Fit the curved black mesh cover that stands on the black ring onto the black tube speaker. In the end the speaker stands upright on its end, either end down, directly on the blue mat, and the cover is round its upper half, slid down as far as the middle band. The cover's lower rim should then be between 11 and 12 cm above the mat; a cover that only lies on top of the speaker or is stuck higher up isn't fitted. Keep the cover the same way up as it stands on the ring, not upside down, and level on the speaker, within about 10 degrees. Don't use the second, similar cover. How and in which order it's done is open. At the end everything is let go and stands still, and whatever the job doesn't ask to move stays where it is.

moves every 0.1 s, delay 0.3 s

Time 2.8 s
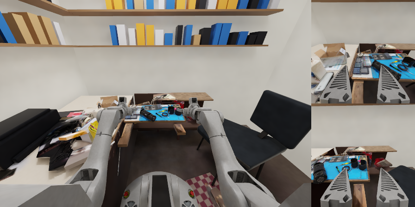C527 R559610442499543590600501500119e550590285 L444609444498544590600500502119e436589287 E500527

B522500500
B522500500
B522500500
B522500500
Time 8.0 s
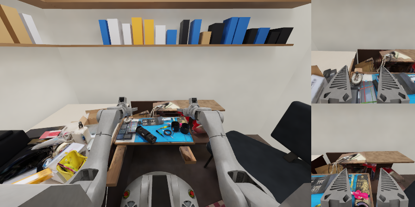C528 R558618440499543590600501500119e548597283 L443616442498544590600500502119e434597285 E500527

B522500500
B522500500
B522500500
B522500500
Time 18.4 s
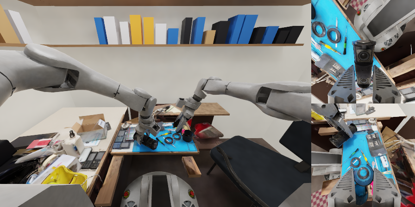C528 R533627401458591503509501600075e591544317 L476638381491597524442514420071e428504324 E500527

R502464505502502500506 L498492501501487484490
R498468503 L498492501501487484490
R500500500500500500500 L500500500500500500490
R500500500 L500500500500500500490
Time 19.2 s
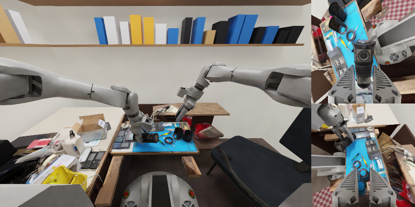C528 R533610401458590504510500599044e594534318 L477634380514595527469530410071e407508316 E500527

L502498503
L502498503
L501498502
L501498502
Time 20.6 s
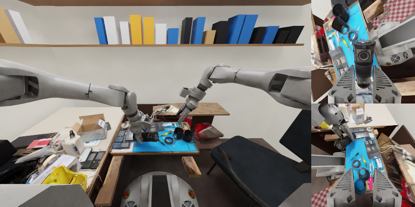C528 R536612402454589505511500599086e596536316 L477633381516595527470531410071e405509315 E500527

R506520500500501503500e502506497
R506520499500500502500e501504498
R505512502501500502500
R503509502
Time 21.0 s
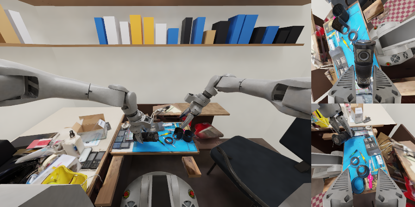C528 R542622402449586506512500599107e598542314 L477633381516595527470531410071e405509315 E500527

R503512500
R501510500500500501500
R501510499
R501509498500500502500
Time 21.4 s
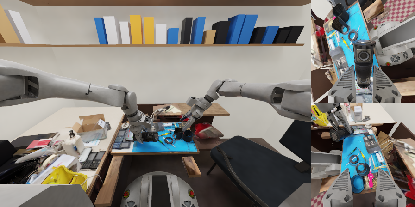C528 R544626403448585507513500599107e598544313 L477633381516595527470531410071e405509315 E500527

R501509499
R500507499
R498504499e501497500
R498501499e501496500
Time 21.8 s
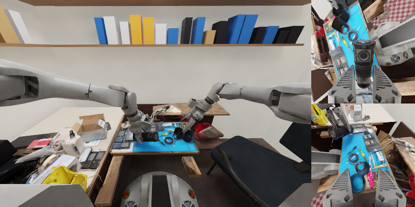C528 R546630403447584507513500599107e597545313 L477633381516595527470531410071e405509315 E500527

R499496503
R499498502
hold
hold
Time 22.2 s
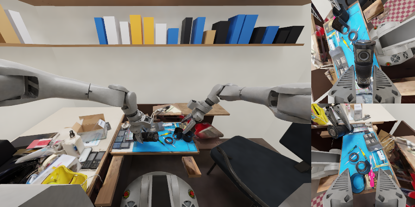C528 R546631403446584506513501599107e597545313 L477633381516595527470531410071e405509315 E500527

hold
hold
hold
hold
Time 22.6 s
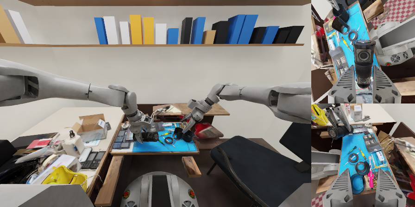C528 R545631403446584507513500599107e597546313 L477633381516595527470531410071e405509315 E500527

hold
R493510500
R488518501
R486521499
R491513498
R492510498500499500486
R492510500500499500486
R492511499500500500494
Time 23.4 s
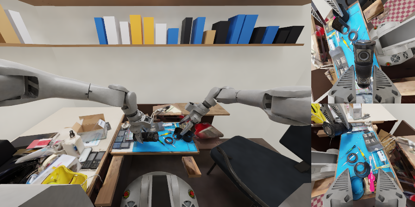C528 R542636404446584507513500599107e595548314 L477633381516595527470531410071e405509315 E500527

R493509499
R494508498
R495507499
R495507500
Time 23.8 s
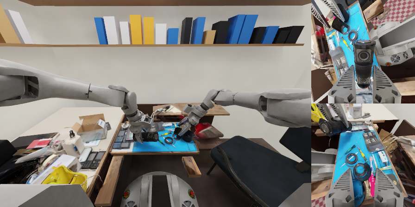C528 R540640404446584508513499599092e593550314 L477633381516595527470531410071e405509315 E500527

R495507500
R495505499
R496502499
R497500500
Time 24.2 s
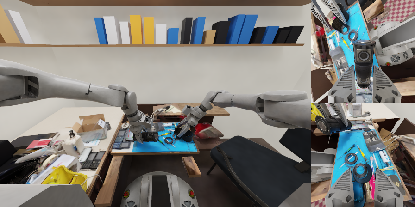C528 R539642404446584508514500599092e591551314 L477633381516595527470531410071e405509315 E500527

R498500500
hold
hold
hold
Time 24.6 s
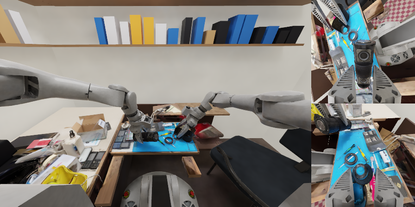C528 R538643404446584508513500599092e591552314 L477633381516595527470531410071e405509315 E500527

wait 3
R500500499500499500460
R500500500500499500460
R500500500500500500472
R500500500500500500473
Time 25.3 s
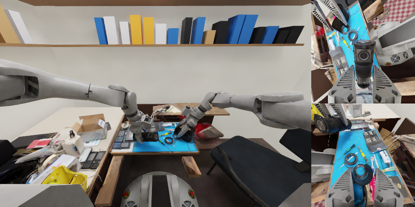C528 R537643404446584507513500599083e590552315 L477633381516595527470531410071e405509315 E500527

R501500501500500500473
R501500501500501500473
hold
hold
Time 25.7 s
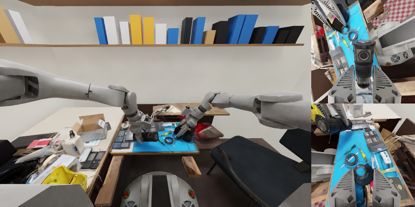C528 R537643404446584507513500599074e590552315 L477633381516595527470531410071e405509315 E500527

hold
hold
hold
hold
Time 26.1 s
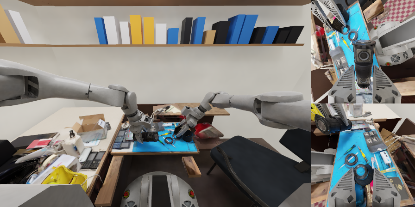C528 R537643404446584507513500599074e591552315 L477633381516595527470531410071e405509315 E500527

R500485500 L501499500500499499490
R500470500 L501498500500497497490
R501471502 L501498499500497497490
R501470501 L499498498500494493490
R500465500 L500495498501491489490
R501472500501500499490 L498498498500493491490
R501472501501500498490 L498499497500492490490
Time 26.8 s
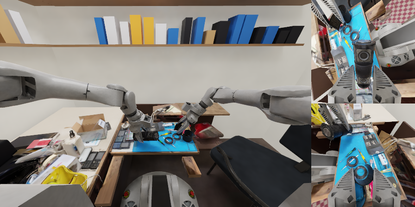C528 R537635404446584507513500599074e594547314 L478632382518594529475533409071e403509314 E500527

R501467501502500497490 L501496498500490487490
R501474501 L499499496500493491490
R502474501502501498490 L499500497500492491490
R502469501502501497490 L502497497500490487490
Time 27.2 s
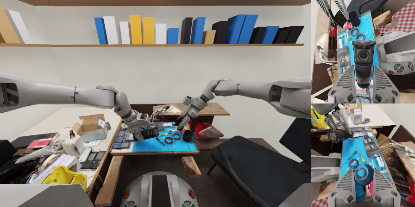C528 R537623404447584508513499599073e598541314 L478629382529590533490537408071e395512308 E500527

R497464500502501496490 L500498497500488485490
R492465498502501496490 L499498496500488484490
R485468494502500497490 L500498496501488485490
R480470493502500497490 L500499497501488485490
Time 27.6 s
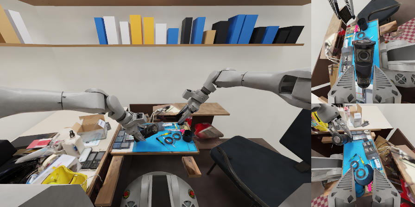C528 R537611403450586510515497599073e601534313 L478628382538584538508538408071e388516301 E500527

R485481496 L500500497500493491490
R481484495502501498490 L499501497499494491490
R474482491502501498490e497484502 L502499498500492488490
R477484492 L500501498500493490490
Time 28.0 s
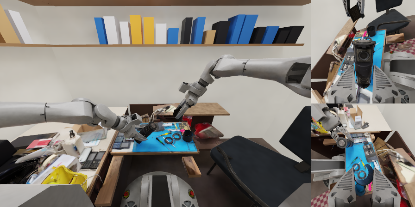C528 R531601401454588512515494599073e602527313 L478626382547575546530536412071e382520292 E500527

R478487493502500498490 L500504497500493491490
R472488490502500497490 L501503497500491489490
R473488489 L501504496500492490490
R472491490502500498490 L501504496500493490490
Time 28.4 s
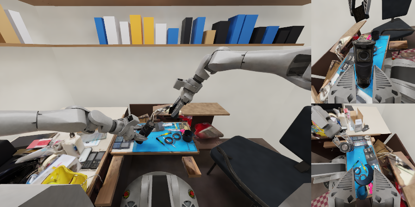C528 R523595398456589514517492598073e601522315 L478626382552567552543532415071e380523287 E500527

R468492489502501498490 L502504496500492489490
R471494488 L500504497500492490490
R471496488501499497490 L500505497500492490490
R467498487502500497490 L500505498500492488490
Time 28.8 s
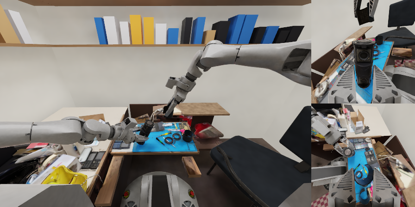C528 R512591394459590517518490598073e597519317 L479626382555559559556526421071e379526284 E500527

R469498487e480502510 L500505497499493490490
R471503487501500498490 L500505497500492490490
R467506486501500497490 L502505498500491488490
R471505486 L502507497499493490490
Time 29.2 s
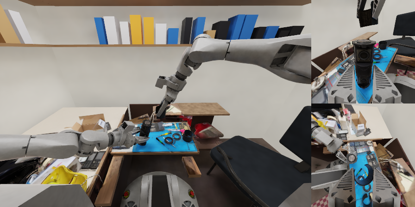C528 R500589390461590519518487598073e590518321 L479627382556550566568518429071e378531283 E500527

R474506487500499498490 L501506497500493490490
R475507489501500498490 L501505498500493490490
R476507489501500498490e480494505 L501507497500494491490
R484507492e487489503 L501505498500495494490
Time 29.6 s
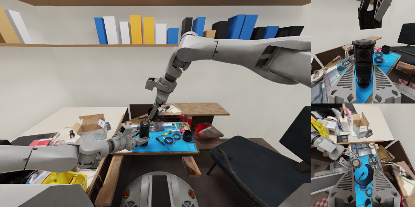C528 R489590386464591521518485597073e582519324 L478628382555542572577508437071e379536284 E500527

R486499499502500499490 L502504497499498497490
R486498498 L502502497
R488501496
R491502496500500499490e493487500
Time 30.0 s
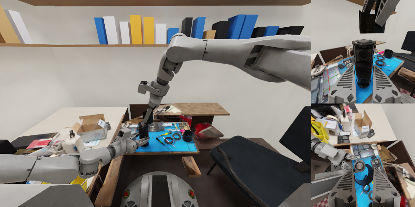C528 R482593382466592521518484597073e576518326 L478629382553536577582501443071e381541285 E500527

R492502496e494483499
R490494502
R491497501
R492500499501500499490
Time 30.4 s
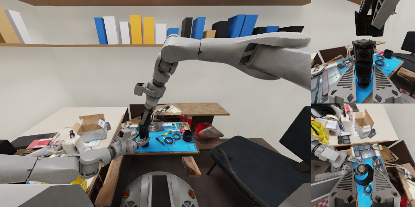C528 R478594380468592521519485597073e572516327 L479630381553536577582500443071e381541285 E500527

R494500498e495486499 Le502498505
R496500498e499486498 Le502498505
R496494505 L500492507
R498497502 L500497503
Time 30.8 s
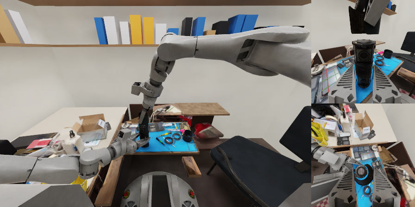C528 R476594380469593522519484597073e570514327 L479631380554537576582499443071e381541285 E500527

L500503498
L500503498
hold
hold
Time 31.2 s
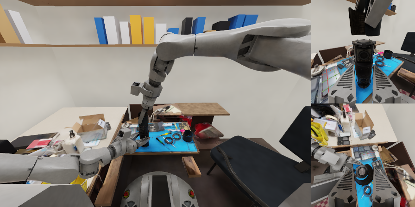C528 R475594380469592522519483597073e569511326 L479630381554536577582500443071e381540286 E500527

hold
L500502500
L500505500
L500506499
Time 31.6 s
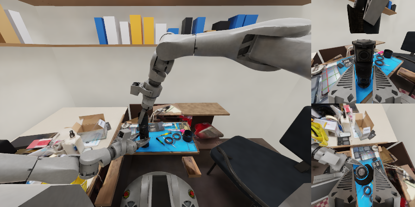C528 R475593380469592523518483597073e569511326 L479630381554536576582500443071e381540286 E500527

L501507498
L501508498
L501507498
L501507498
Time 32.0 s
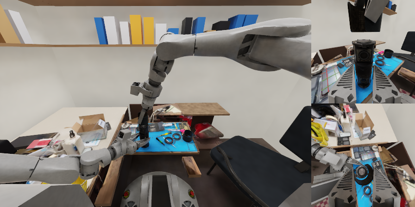C528 R475593380469592523518483597073e569511326 L479631382553536577582500443070e382541287 E500527

L501506498
L501506498
L501505498
L501506497
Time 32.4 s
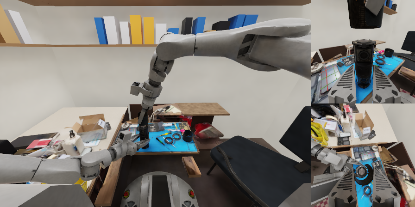C528 R475593380469592523518483597073e569511326 L479633382553536577582500443070e383542288 E500527

L500500500
L500500500500500500490
hold
hold
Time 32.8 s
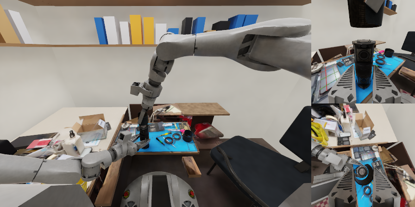C528 R475593380469592523518483597073e569511326 L479634382553535577582500443070e383543288 E500527

hold
hold
R501505505
R502509508
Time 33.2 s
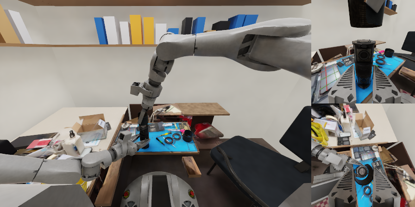C528 R475593380469592523518483597073e569511326 L479634382553535577582499443070e383543288 E500527

R501510507
R500510502
R500510500e501496499
R500509500e502495499
R497502503
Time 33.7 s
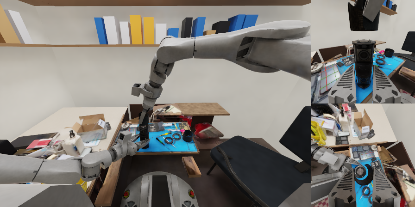C528 R476596383469592523519482597073e569511327 L479634382553535577582499443070e383543288 E500527

R499505501
R500507500
R500506499
R500504499
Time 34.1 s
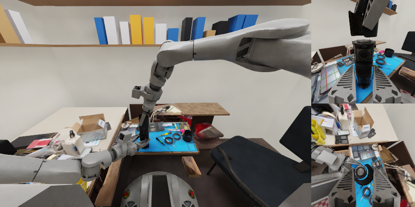C528 R476599383469592523518482597073e570511326 L479634382553535577582500443070e383543288 E500527

R500502499
hold
R500502499
R500502499
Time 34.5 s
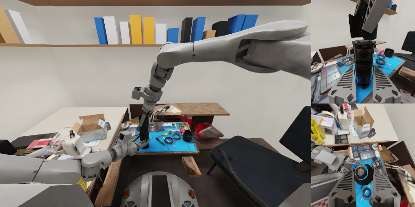C528 R475600383469592523518482597073e570512327 L479634382553535577582500443070e383543288 E500527

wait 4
R500502500
R500504500
R500505500
R500505500
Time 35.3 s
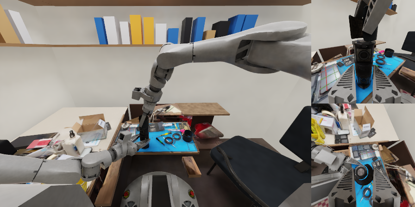C528 R475601383469592523518483597073e570512327 L479634382553535577582500443070e383543288 E500527

R500506500
R500507500
R500506500
R500506501
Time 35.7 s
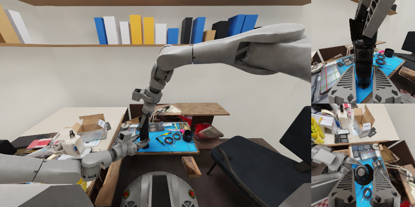C528 R475603382469592522519483597073e570513327 L479634382553535577582500443070e383543288 E500527

R500507501e501498499
R500506501e501498499
R498502502
R499504502
